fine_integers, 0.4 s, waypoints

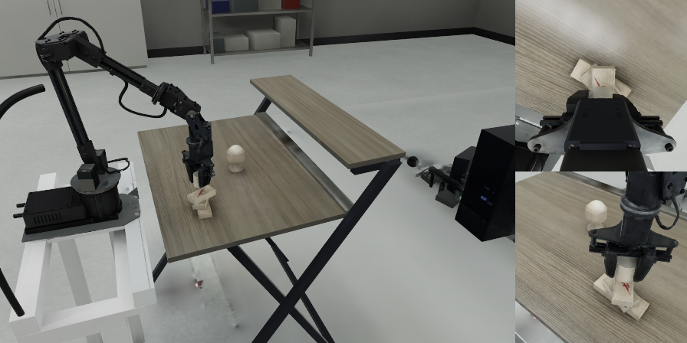R 219 -58 78, 1 0 -100, 49 -87 0, 28. Camera 97 -849 554, 27 82 -50, 95 -31 0
21862,-5772,7801,30402,7901,169,2844

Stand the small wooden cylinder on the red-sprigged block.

21803,-5974,7682,30474,7786,161,1816
